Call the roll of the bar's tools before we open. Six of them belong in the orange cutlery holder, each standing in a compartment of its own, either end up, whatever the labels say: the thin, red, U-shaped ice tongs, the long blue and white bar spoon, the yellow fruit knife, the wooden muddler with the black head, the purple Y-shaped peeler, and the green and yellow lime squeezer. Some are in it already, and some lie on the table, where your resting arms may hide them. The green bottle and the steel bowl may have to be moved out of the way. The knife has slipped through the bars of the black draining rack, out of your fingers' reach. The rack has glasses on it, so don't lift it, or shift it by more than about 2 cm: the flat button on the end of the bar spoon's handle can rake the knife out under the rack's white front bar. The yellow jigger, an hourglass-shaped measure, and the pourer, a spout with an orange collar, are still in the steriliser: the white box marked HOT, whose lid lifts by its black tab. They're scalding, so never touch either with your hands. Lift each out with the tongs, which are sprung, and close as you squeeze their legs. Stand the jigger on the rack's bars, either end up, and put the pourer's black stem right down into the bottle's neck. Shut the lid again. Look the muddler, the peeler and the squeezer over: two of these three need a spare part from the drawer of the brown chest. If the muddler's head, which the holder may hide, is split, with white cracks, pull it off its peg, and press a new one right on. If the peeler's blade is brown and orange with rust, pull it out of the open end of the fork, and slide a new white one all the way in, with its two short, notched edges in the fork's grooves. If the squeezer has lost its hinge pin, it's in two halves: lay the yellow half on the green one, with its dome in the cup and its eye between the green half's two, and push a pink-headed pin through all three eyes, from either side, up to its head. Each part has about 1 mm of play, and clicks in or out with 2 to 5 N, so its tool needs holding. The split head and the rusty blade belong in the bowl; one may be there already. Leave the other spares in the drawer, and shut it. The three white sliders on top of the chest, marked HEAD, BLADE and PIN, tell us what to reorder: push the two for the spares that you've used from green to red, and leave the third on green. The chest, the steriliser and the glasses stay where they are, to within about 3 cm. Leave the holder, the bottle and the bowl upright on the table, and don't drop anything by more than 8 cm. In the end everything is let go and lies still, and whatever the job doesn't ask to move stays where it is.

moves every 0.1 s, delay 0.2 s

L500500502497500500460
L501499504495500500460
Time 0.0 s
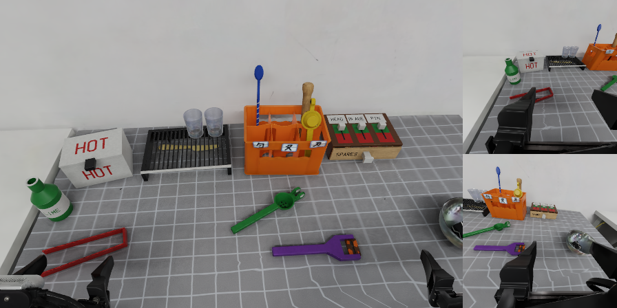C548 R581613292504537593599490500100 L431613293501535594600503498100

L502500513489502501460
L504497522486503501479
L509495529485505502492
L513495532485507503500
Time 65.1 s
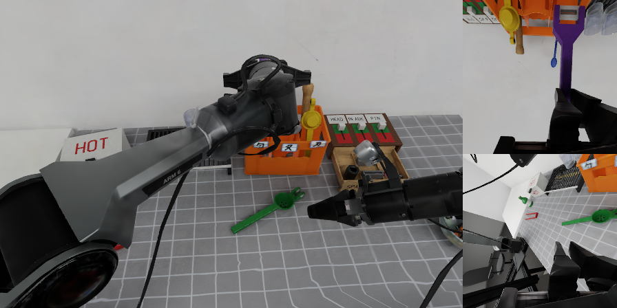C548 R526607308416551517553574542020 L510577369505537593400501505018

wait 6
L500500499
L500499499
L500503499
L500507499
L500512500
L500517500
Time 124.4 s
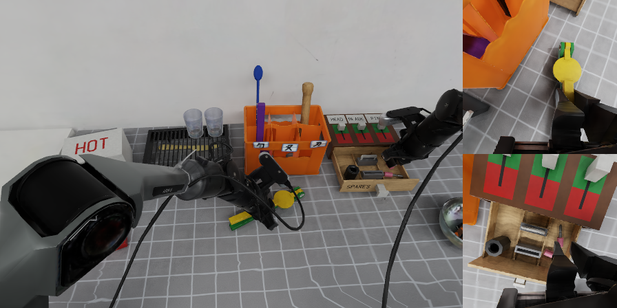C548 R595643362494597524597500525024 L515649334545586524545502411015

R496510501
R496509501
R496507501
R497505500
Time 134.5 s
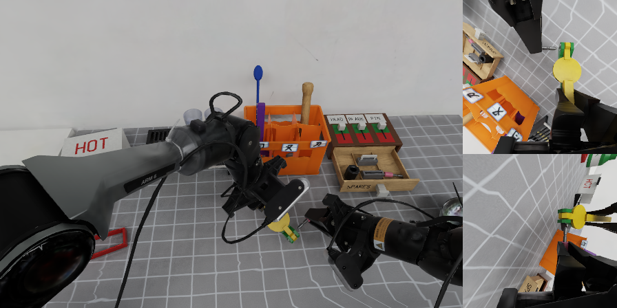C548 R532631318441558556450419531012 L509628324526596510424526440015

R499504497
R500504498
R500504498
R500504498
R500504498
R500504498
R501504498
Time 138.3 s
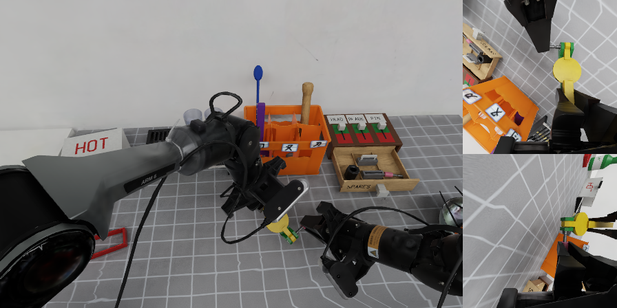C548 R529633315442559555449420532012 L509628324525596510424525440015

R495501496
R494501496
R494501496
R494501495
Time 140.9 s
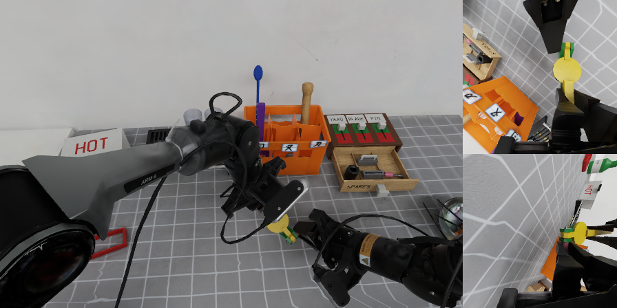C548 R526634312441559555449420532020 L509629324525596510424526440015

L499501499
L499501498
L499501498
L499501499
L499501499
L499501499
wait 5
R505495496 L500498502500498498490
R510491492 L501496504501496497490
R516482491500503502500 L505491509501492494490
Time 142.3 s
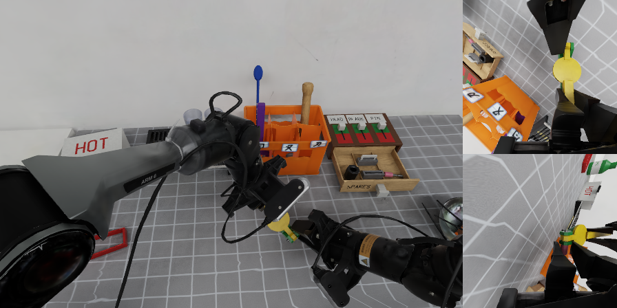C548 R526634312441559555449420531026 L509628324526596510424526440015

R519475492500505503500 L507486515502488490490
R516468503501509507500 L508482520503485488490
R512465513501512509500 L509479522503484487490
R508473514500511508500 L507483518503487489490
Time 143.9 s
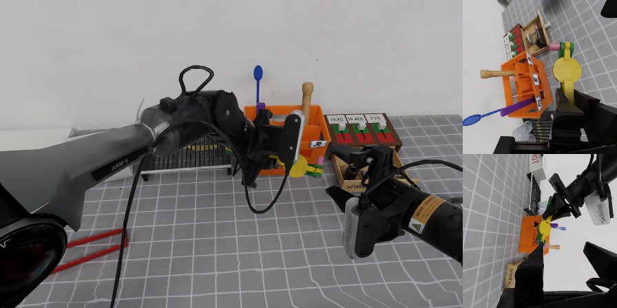C548 R536596322448532579495406535076 L516611340549582530475547415015

R513462509496512522500 L499467525503484484490
R513469510494512522500 L499472521503487487490
R512473510492512522500 L498478517503490490490
R511478510491511521500 L498485512503493493490
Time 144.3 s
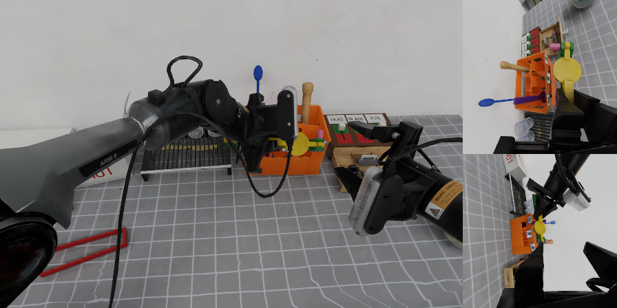C548 R539585325452524584518409537076 L516604346555574538494549413015

R510481510490511521500 L499490509502496496490
R509483511489511521500 L499492507502497497490
R510486511489511521500 L499493506502498498490
R509489511488511521500 L499494506502498498490
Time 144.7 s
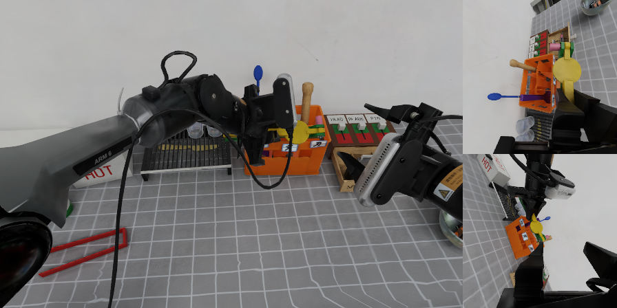C548 R542580328457523587541419542076 L516601348556571542502550413015

R508492512487511521500 L499495506502498498490
R507495513486510520500 L499495505502498498490
R506498513486510520500 L499496504
R506500512486509519500 L500497502
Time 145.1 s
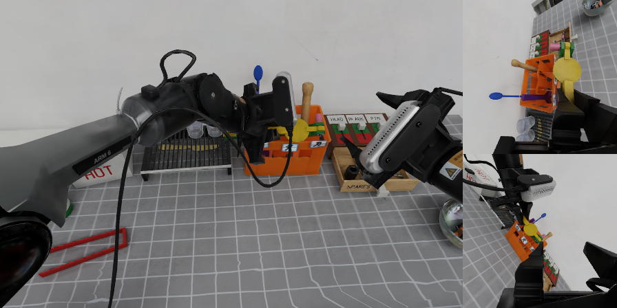C548 R544576331462526589562435545076 L516600349557571543503550413015

R505501512486509519500
R504502511485509520500
R503502510485509520500
R502503509486509520500
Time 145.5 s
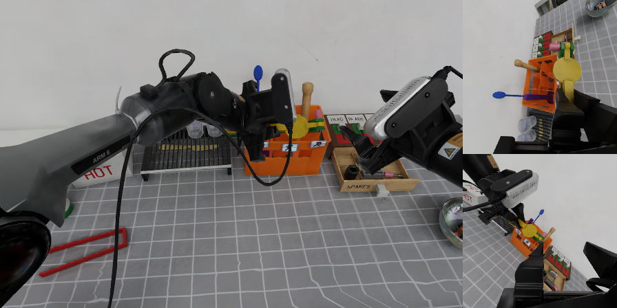C548 R545577335466532588577455546076 L516599350557569544505551414015

R501503508486509519500
R500503508486509519500
R500502508486510519500
R499502507486511519500
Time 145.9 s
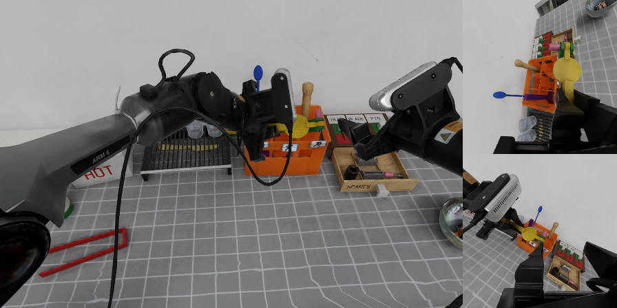C548 R546578337467539586588479543076 L516599350557569544505551414015

R500503507487511519500
R499503507487511518500
R498503506487510517500
R497503505487509517500
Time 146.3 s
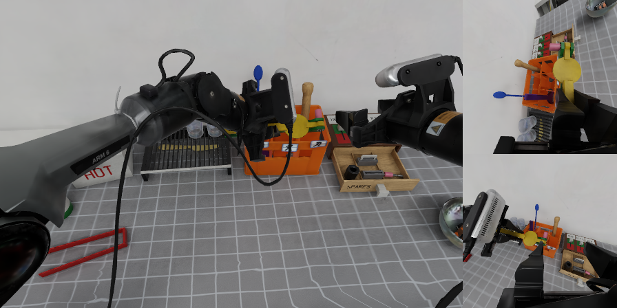C548 R546580340469545584594505532076 L516599350557569544505551414015

R497503505487509517500
R496503505487510518500
R496503504486511519500
R496502504486511518500
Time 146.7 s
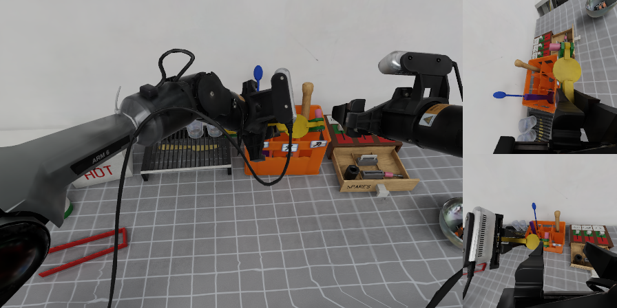C548 R545581341469551580595525520076 L516599350557569544505551414015

R496502504487510518500
R497500503491507513500
R498499501495504507500
R499498501498502503500
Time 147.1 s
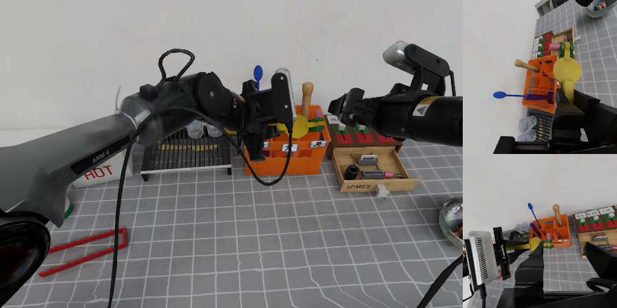C548 R544583343468557576590544504076 L516599350557569544505551414015

R499497501
R499497501
R499497501
R499498501
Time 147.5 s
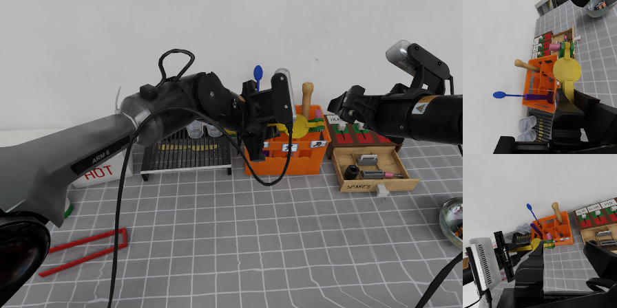C548 R544583343468557575587549500076 L516599350557569544505551414015

hold
hold
R498501500495503505500
R497503501491506511500
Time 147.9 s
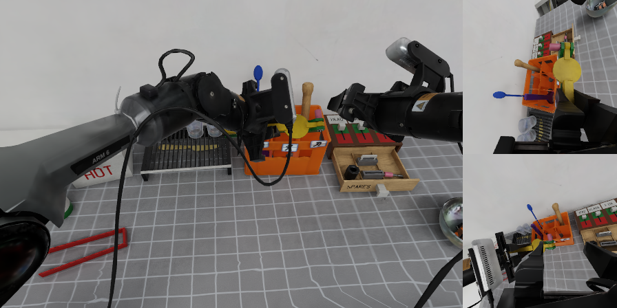C548 R544582343468557575587549500076 L516599350557569544505551414015

R495504501488509515500
R495505501487511517500
R494504501486512517500
R494504501486512517500
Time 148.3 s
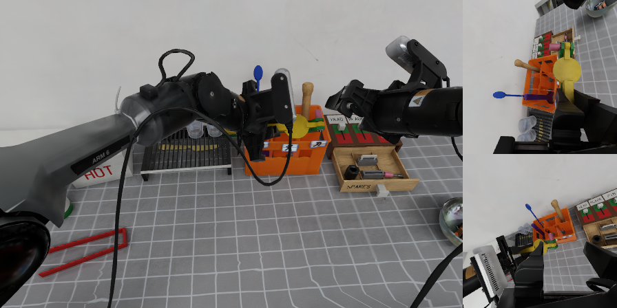C548 R543583344467561572582556491076 L516599350557569544505551414015

R494504501485512517500
R493504501485511517500
R493503500485511517500
R493503499485512517500
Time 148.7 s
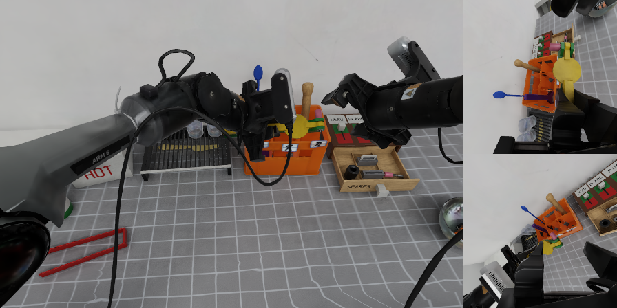C548 R541584344465566567569566471076 L516599350557569544505551414015

R492503499485512517500
R492502499485512517500
R492502499485512516500
R491502498484511516500
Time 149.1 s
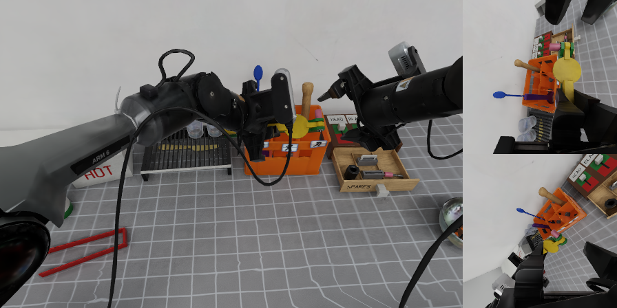C548 R539585345461570560552571452076 L516599350557569544505551414015

R491501498484511516500
R491501498484511516500
R490500497484511515500
R490500497484511514500
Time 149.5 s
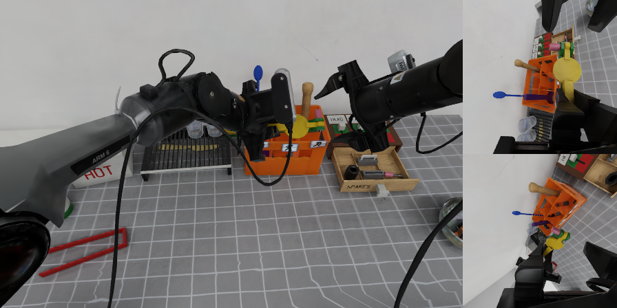C548 R536586345457572554533568435076 L516599350557569544505551414015

R493500497488508511500
R493500497488508510500
R493499497487508511500
R494499498490507509500
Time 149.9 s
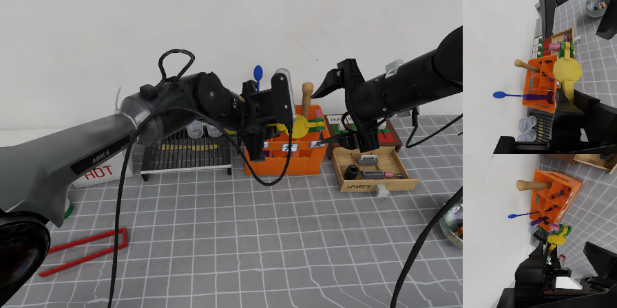C548 R533586344453574547517561422076 L516599350557569544505551414015

R495499498492505507500
R496499498493504506500
R497499498495503505500
R498499499497502504500
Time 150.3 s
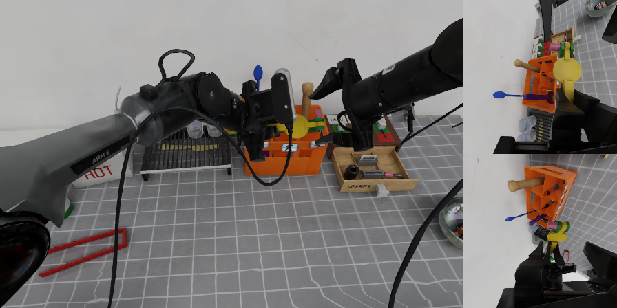C548 R532586344450575543507553416076 L516599350557569544505551414015

R499499499498501502500
hold
hold
hold
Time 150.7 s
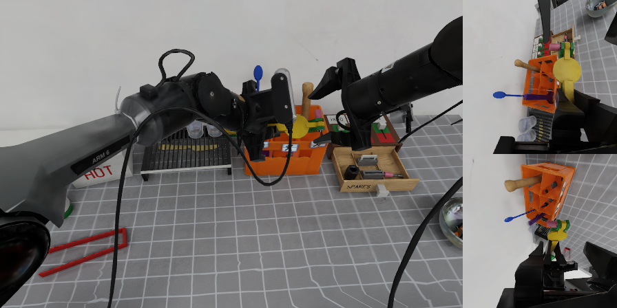C548 R531586344449575542505551414076 L516599350557569544505551414015

hold
hold
hold
hold
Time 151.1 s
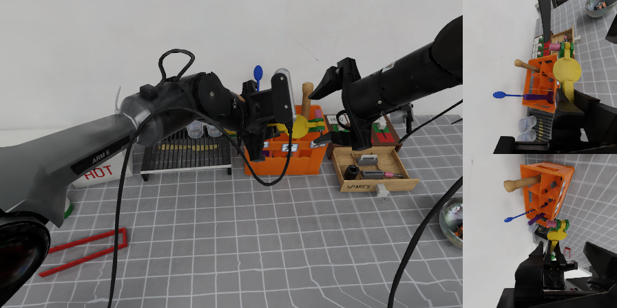C548 R531586343449575542504551414076 L516599350557569544505551414015

R496504502
R493508504
R488513508500500501500
R486515511500501501500
R486515511
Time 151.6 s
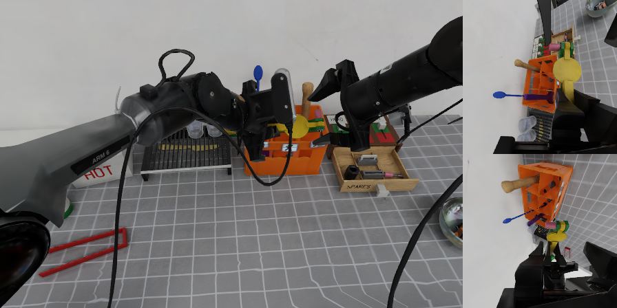C548 R531588344449576541504549413076 L516599350557569544505551414015

R489511509
R491508508
R492507507501501501500
R492506507
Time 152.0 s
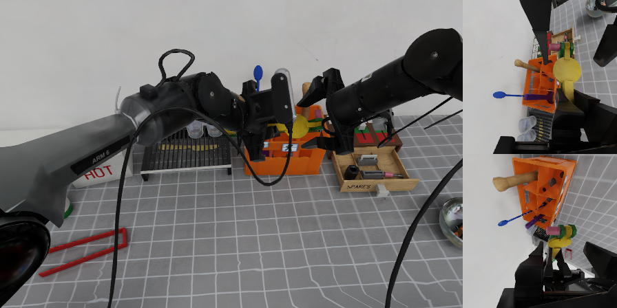C548 R527593347449576540503548412076 L516599350557569544505551414015

R492505507
R494502505
R494502505
R493502506
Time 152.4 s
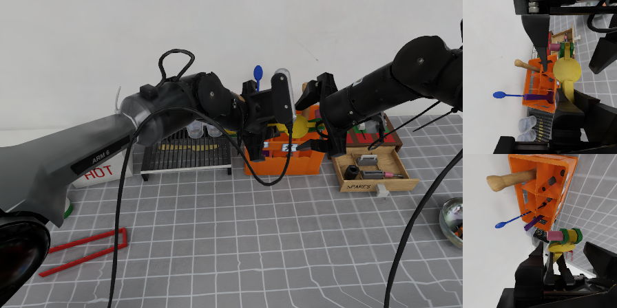C548 R526596348449576539502547412076 L516599350557569544505551414015

R494502506
R495500504
R497498503
R497497503
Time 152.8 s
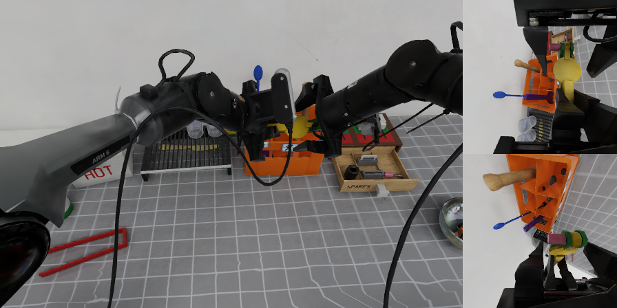C548 R525597349449576539502547412076 L516599350557569544505551414015

R497497503
R497497503
R498498502
R499499501
hold
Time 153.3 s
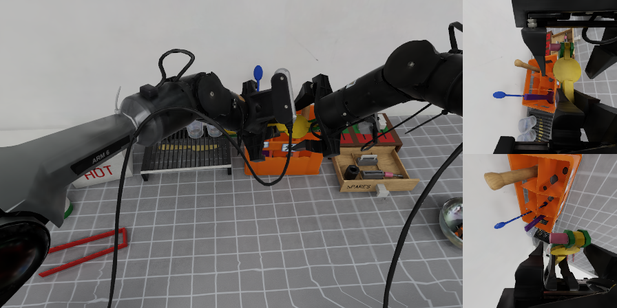C548 R524597349448576540502548412076 L516599350557569544505551414015

hold
R500500500500500500460
R500500500500500500460
R500500500500500500460
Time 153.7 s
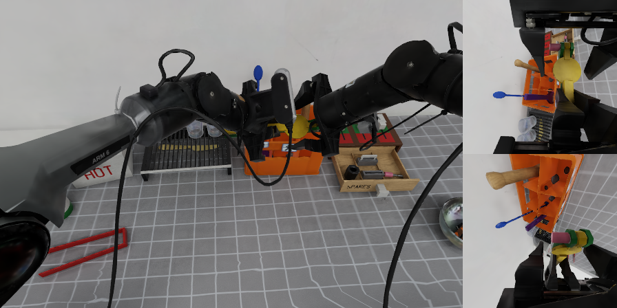C548 R524597350448575541502549413069 L516599350557569544505551414015

R500500500500500500460
R500500500500500500460
R500500500500500500460
L500500500500500500516
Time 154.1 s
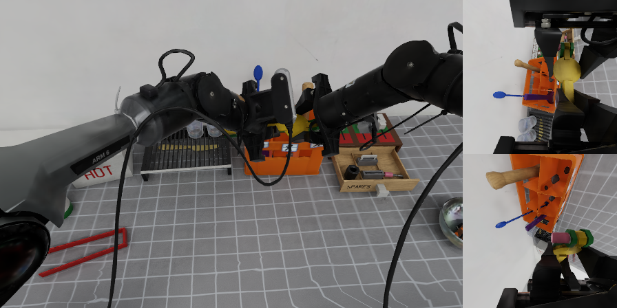C548 R524597350448575541502549413048 L516599350557569544505551414015

L500500500500500500516
L500500500500500500512
L500504499
L500505499
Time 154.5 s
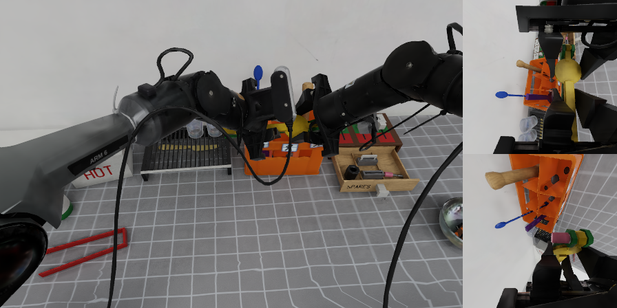C548 R524597350449575541502548413048 L516598350557568545505552415029

L500505499
L500505499
L500504499
L500504499
L500504499
L500504499
L500503499
L500503500
L499502499
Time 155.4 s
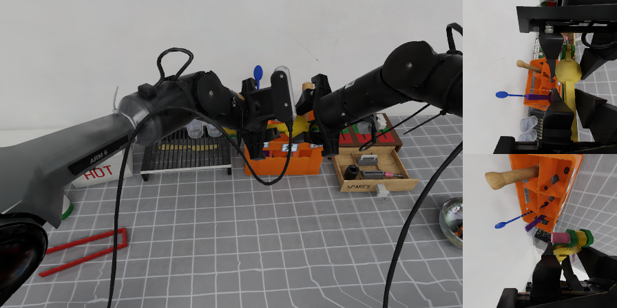C548 R524597350449575541502548413048 L516598350557568545506552415030

hold
hold
hold
hold
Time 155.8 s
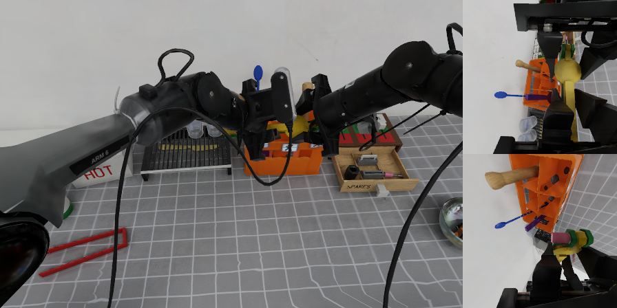C548 R524597350449575541502548413048 L516599350557569545505552415030

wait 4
L496494497
L491489494
L481480490500498500500
L472474489499495499500
L472476491499494499500
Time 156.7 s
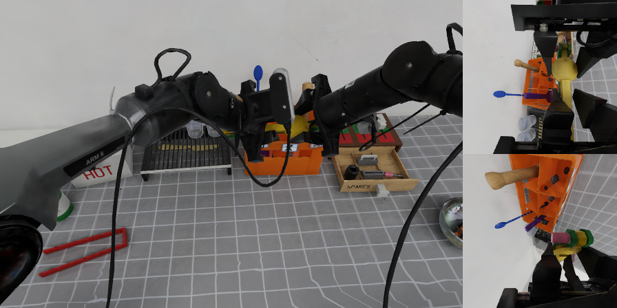C548 R524597350449575541502548413048 L514598348557569544505551414030

L467482496498490498500
L461487500496486497500
L467491502496487498500
R501498501502499499490 L465492502496485497500
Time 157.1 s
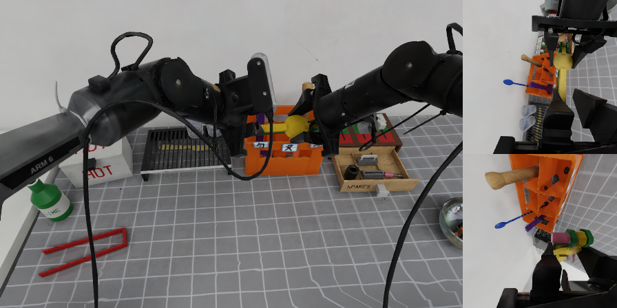C548 R524597350449575541502548413048 L505590345555569547512549414030

R502497503504497499490 L461492501496483496500
R502497503504497499490 L468493501497486497500
R502494506508493497490 L466492501497485496500
R502490509511490496490 L462492499497483496500
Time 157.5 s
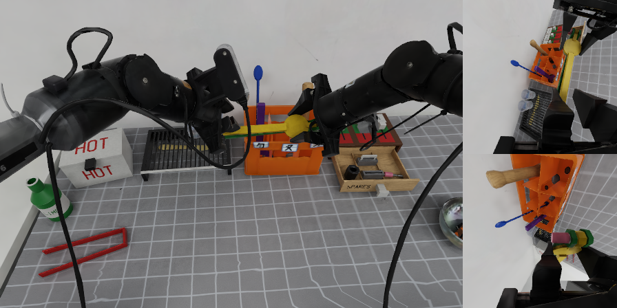C548 R524597350448575541504550413048 L494588346549570552529544415030

R503490509510492496490 L469494499497486497500
R504487512512491496490 L467494498498485496500
R504485513514489495490 L463494497498483496500
R504487511512491495490 L470495498498486496500
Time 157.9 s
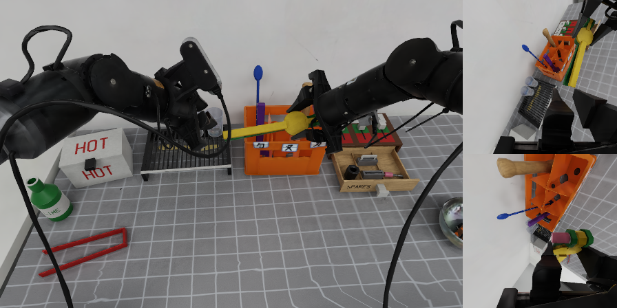C548 R523595351447574542514556419048 L483586345543570557544539419030

R504486512513491495490 L467493497499485496500
R505486513515490494490 L463494495498483495500
R504488511512492495490 L471495496499486496500
R505486512514491494490 L469495495499485496500
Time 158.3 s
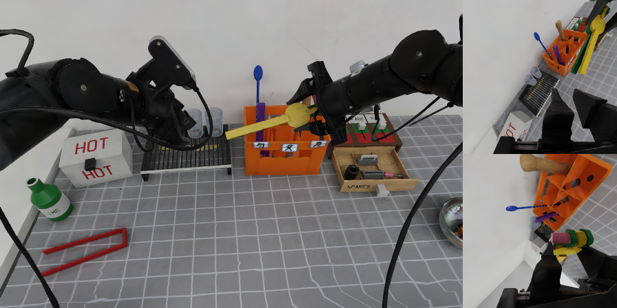C548 R524591353446571545526565429048 L473584344537570562559534427030

R506484512515490493490 L464496492499483495500
R507483514518488491490 L457496489498479494500
R507482514519488490490 L456495488499478493500
R507482514519488489490 L457496487499478493500
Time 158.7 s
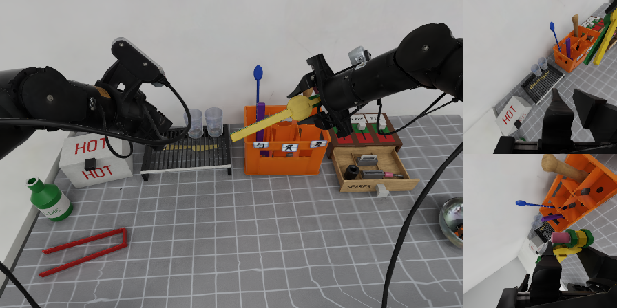C548 R525588355445569547539571442048 L462583341529570566573529438030

R508483513519488489490 L458497485500478493500
R509484513519487489490 L459498484500478493500
R510484513520487489490 L460498483500478493500
R509484513519487489490 L461499482501478492500
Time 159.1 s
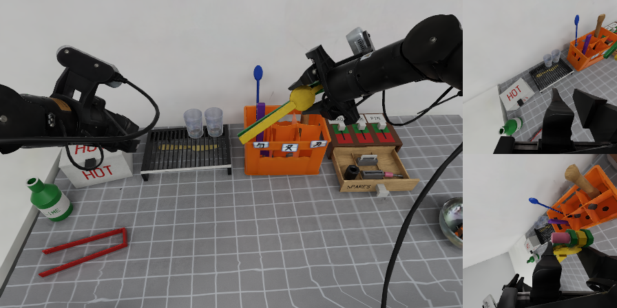C548 R526585358445566551554575462048 L448582336518569570588521458030

R508485513519487489490 L461500481501478492500
R508486512519487488490 L463500480502478492500
R508488512519487488490 L464500479502478493500
R509490512518488488490 L466501479503479493500
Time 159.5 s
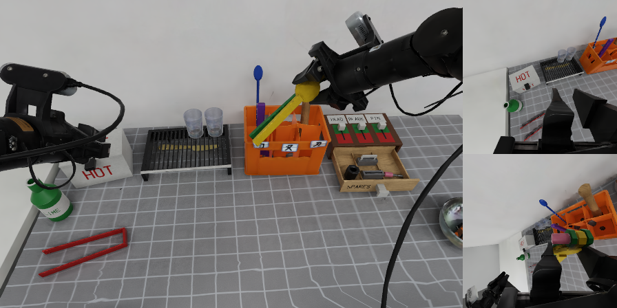C548 R528581360444563554567573486048 L435583330506568573598512481030

R509490512517488488490 L468501480503480494500
R507492510513492492490 L478501487502486496500
R507494510513492491490 L484499491502490498500
R508496510513491490490 L487499493502492498500
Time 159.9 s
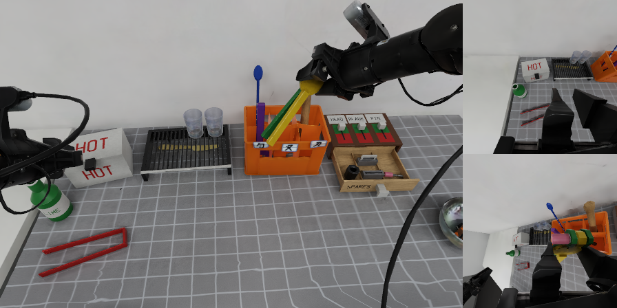C548 R529579362443560556576564510048 L425583323495567574600503504030

R509497511515489488490 L490499495501495499500
R510497512516488487490 L494499498501497500500
R510498512516488487490 L497498500
R510499511516488486490 L497498500
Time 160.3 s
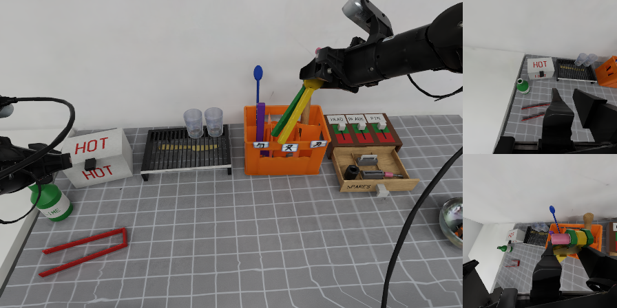C548 R531578363442558557580553528048 L422584320491566574599501512030

R510501511516488486490 L497498501
R509502511515488486490 L498498501
R510503511515488486490 L498498501
R510503510514489486490 L498498501
